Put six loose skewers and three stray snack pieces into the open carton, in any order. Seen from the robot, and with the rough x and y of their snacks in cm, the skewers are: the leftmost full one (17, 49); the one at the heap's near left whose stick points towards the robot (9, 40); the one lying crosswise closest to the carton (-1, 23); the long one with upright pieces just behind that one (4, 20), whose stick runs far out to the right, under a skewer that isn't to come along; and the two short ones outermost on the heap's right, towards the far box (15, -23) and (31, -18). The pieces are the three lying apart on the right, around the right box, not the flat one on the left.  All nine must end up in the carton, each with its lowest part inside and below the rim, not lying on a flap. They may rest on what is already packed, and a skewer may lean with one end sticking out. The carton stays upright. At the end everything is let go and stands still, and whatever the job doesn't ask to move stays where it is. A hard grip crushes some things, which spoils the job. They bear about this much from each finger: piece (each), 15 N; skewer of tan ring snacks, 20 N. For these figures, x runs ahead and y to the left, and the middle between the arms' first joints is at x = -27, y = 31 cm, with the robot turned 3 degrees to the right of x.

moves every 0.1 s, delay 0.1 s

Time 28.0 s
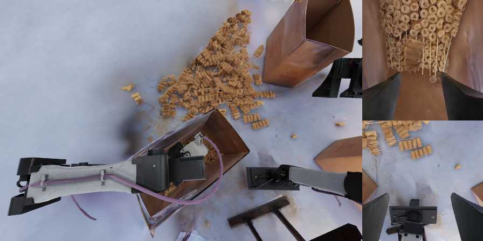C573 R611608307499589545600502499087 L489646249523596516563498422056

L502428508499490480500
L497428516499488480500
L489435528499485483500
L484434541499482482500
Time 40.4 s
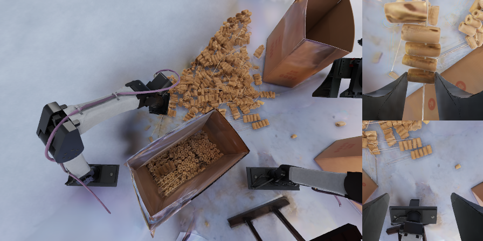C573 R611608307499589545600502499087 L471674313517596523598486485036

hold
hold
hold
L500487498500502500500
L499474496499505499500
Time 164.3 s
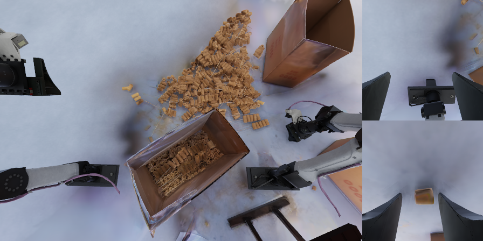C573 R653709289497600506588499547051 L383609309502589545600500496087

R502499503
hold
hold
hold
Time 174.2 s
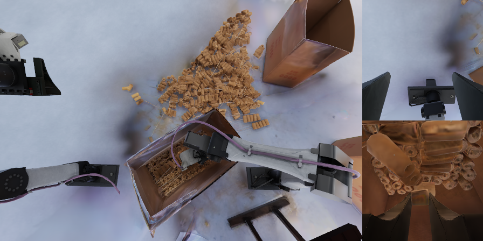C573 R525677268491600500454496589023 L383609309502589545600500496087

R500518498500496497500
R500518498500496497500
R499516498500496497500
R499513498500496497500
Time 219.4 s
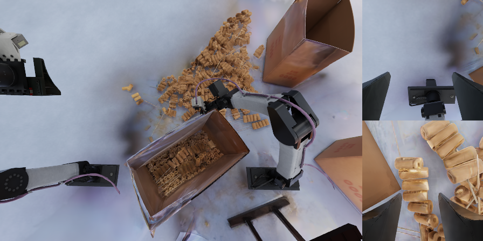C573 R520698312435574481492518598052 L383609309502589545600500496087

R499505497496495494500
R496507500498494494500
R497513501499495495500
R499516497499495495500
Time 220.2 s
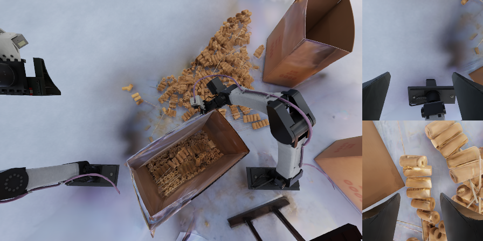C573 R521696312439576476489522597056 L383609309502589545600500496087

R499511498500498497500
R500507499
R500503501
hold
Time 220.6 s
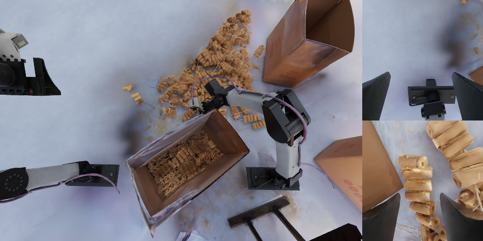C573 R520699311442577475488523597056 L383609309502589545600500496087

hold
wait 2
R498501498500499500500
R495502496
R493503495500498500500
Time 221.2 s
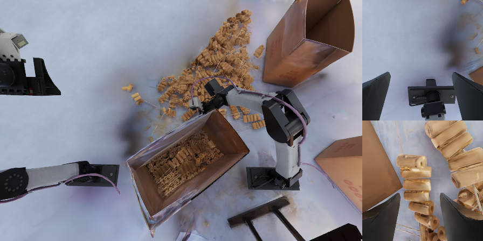C573 R520699311442577475488522597056 L383609309502589545600500496087

R492503495
R493503497500498500500
R496503498
R498503499
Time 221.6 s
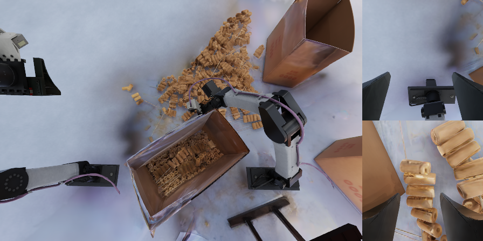C573 R518701309443577473485523596056 L383609309502589545600500496087

R499502499
R500502499
R500501499
R500502499
R500501499
R500501499
R500501499
hold
R500501499
R501501498
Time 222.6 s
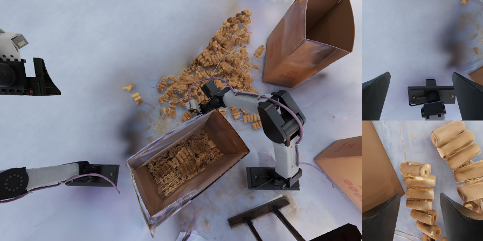C573 R518701309443577473485523596056 L383609309502589545600500496087

R501501498
R501502498
R502502498
R501504498498500499500
R501507498
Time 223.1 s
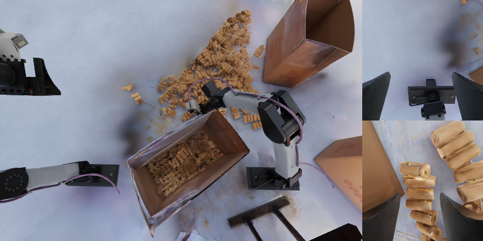C573 R518701309443577473485522596056 L383609309502589545600500496087

R501508499498500498500
R500507500
R499504501
R498506501498500499500
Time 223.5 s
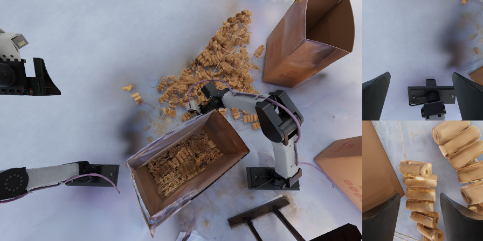C573 R518703308444578472485524596056 L383609309502589545600500496087

R498507501
R498505502
R497500502
R498500502
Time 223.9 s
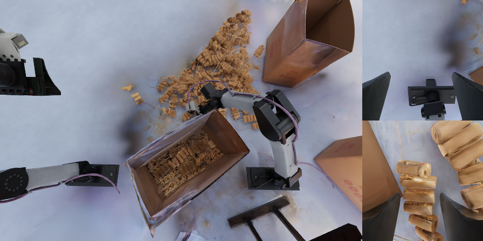C573 R518705308444578471485525596056 L383609309502589545600500496087

R498500502
R498500502
R498500502
R498499502
R499498502
R499498501
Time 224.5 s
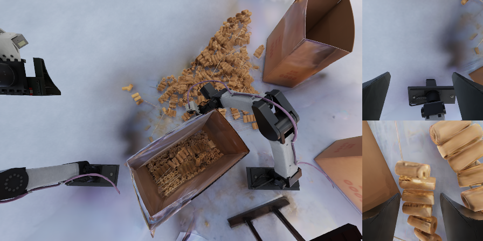C573 R518706309445578471485525596056 L383609309502589545600500496087

R499498501
R499498501
R499498501
R499498501
R499498501500500500494
R500498500500500500494
R501498500500503501489
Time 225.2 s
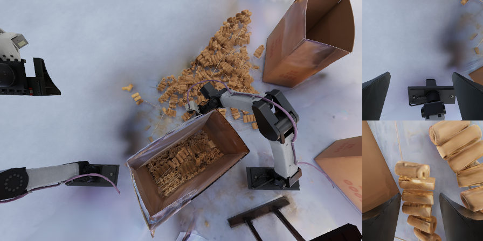C573 R518706309445578471485525596052 L383609309502589545600500496087

R501497500500506501489
R503497498499510501489
R505496497499512501489
R506493496498512501494
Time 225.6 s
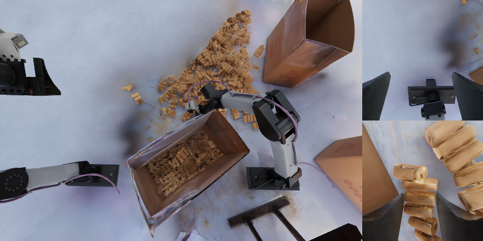C573 R517706309442577474490525596044 L383609309502589545600500496087

R507491496496512499494
R509484496493510498494
R509477498493509499504
R510464502495507499500
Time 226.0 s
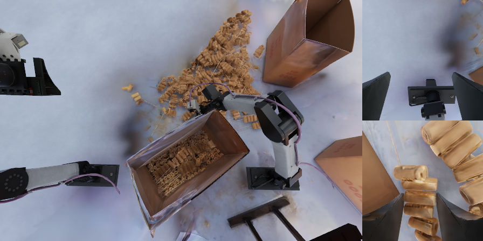C573 R518706308440577476498528596044 L383609309502589545600500496087

R509453506498505499500
R503440515503502500500
R493433525509499502500
R486423532516496504500
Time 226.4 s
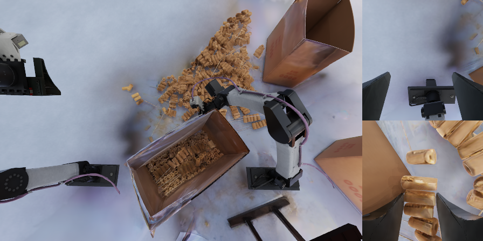C573 R522696308444578473504536593044 L383609309502589545600500496087

R485418534520495503500
R490438526517496502500
R494462518514497502500
R499482507508498500500
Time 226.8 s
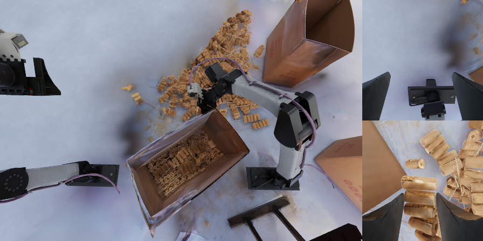C573 R518677317442579480501525597044 L383609309502589545600500496087

R501489502505499499500
R500488502505499500500
R500488503505499500500
R500488502504499501500
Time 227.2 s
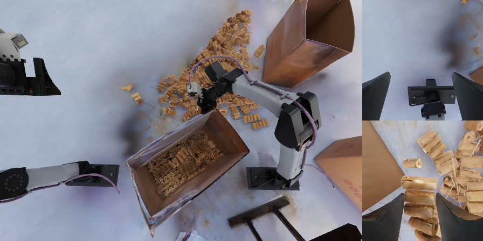C573 R518677317443580481500523597044 L383609309502589545600500496087

R499489502504500501500
R499491501
R500497499
R501502498
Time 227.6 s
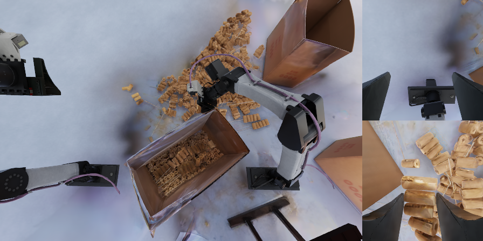C573 R518673318443580484499519598044 L383609309502589545600500496087

R502504499
R501504498
R501504498
R502504498
R501504498
R501502499
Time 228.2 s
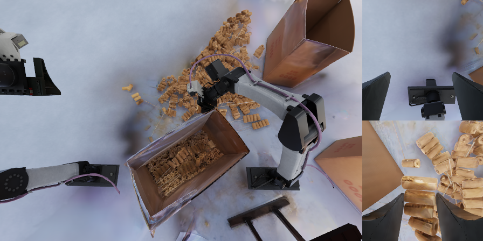C573 R518673318443581484499519598044 L383609309502589545600500496087

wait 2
R497489503502499500500
R494476505504498500500
R488455509509497500500
R482438514514496501500
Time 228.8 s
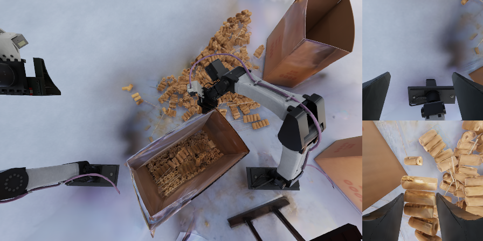C573 R518671317445582483499520598044 L383609309502589545600500496087

R480427513518495501500
R482422511520495501500
R485421504521495500500
R488423499521495499500
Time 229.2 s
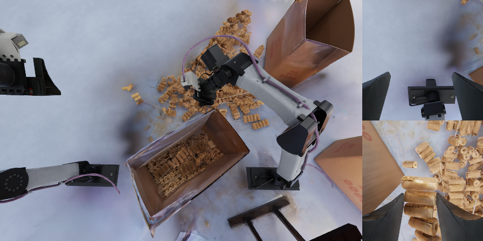C573 R512651319446584492495507600044 L383609309502589545600500496087

R492427487520495498500
R493431479520495498500
R497437468519495496500
R499441462518495495500
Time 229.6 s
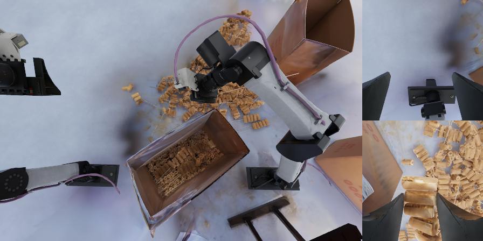C573 R509630311450586502487491599044 L383609309502589545600500496087

R502455462516496495500
R503467466514497495500
R507476467511499493500
R508487479507501494500
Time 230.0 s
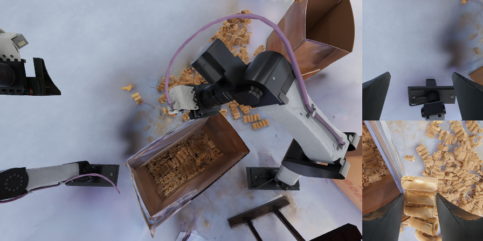C573 R507616296454588509477478595044 L383609309502589545600500496087

R504492480508500494500
R506494474508499493500
R507496464508498491500
R506497474506499493500
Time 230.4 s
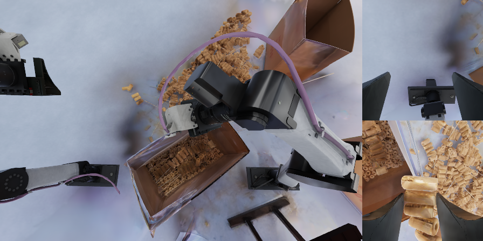C573 R508615286460591513472474592044 L383609309502589545600500496087

R504507479506500491500
R503516479506500489500
R502523473507499487500
R501515481506500491500
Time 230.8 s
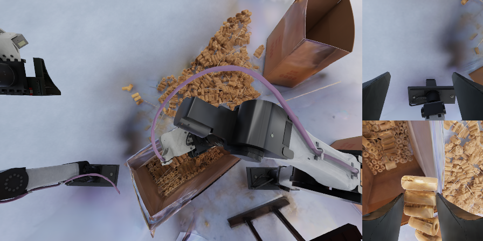C573 R508618275469594515464474590044 L383609309502589545600500496087

R498516488507500493500
R495522491507500493500
R494532488507499490500
R495524491506500492500
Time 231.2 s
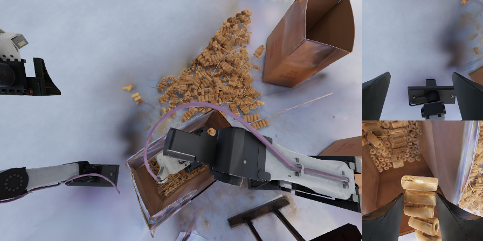C573 R507626267477596518458474587044 L383609309502589545600500496087

R494528495506500492500
R491537497506500491500
R491547495506499488500
R493539496505499489500
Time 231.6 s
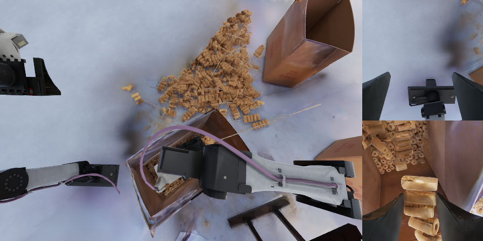C573 R505633263482596521455473585044 L383609309502589545600500496087

R494540499505499490500
R493541500505499492500
R494548498505499491500
R497541498504499491500
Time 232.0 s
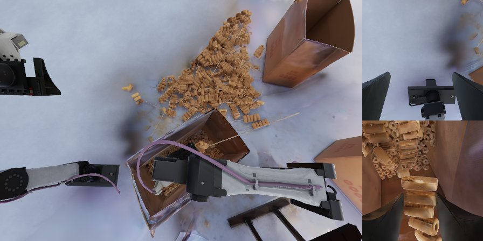C573 R503644261488596524451473583044 L383609309502589545600500496087

R499540500504499491500
R499538501504499493500
R500539501504499493500
R501538501503499493500
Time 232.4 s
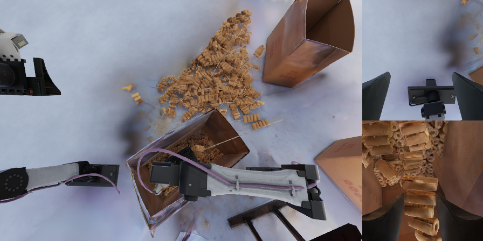C573 R502655259492596525448475582044 L383609309502589545600500496087

R501528502503499494500
R502524503503499495500
R501522502503499495500
R502522502502499495500
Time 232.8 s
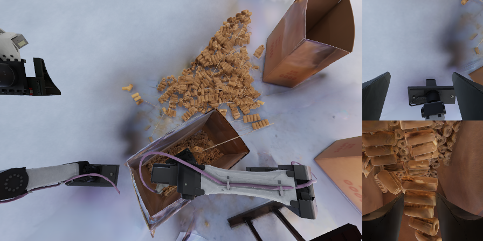C573 R502662259494597525447475581044 L383609309502589545600500496087

R501521502502499495500
R502521503502499495500
R502522503502499495500
R502522502502499495500
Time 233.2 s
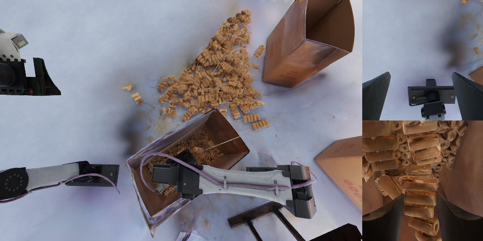C573 R502665259494597525447476581044 L383609309502589545600500496087

R502520502502499495500
R502517502502499495500
R502514502502499496500
R501513502502499496500
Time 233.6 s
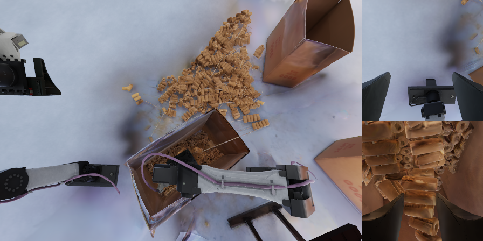C573 R503667259495597525447476581044 L383609309502589545600500496087

R501512502502499496500
R501511503502499496500
R501511503502499496500
R501509503502499497500
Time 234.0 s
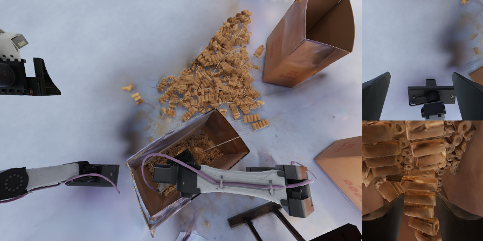C573 R503669259496597526446477581044 L383609309502589545600500496087

R500505502
hold
hold
hold
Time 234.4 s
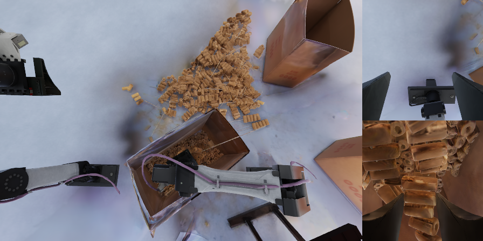C573 R503670259498596527445476580044 L383609309502589545600500496087

hold
R500501500500500500516
R500500500500500500516
R500500500500500500511
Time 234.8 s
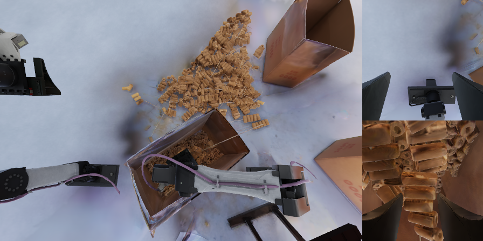C573 R503670259498596527445476580054 L383609309502589545600500496087

hold
hold
hold
R499488500498500501500
R498475501497500503500
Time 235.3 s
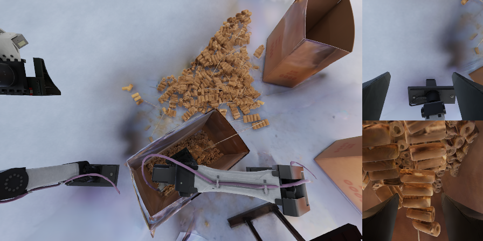C573 R503670259498596528445476580059 L383609309502589545600500496087

R494456501495500507500
R488438500493500512500
R485423500491501517500
R485413500490501520500
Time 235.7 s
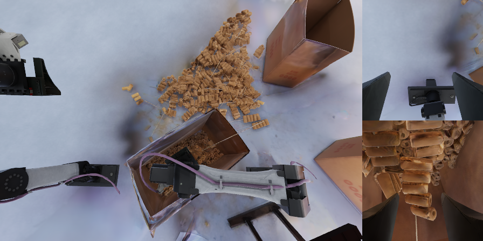C573 R503662259499597525444479580059 L383609309502589545600500496087

R490409499488501522500
R496411497485501523500
R504422496482501524510
R509432494481501525510
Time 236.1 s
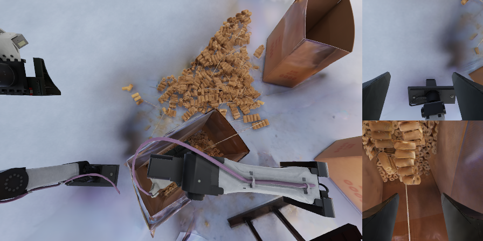C573 R500639260483597515449478583061 L383609309502589545600500496087

R515442492480501525506
R519448489479501524500
R520454488478501523500
R520459487478500522500
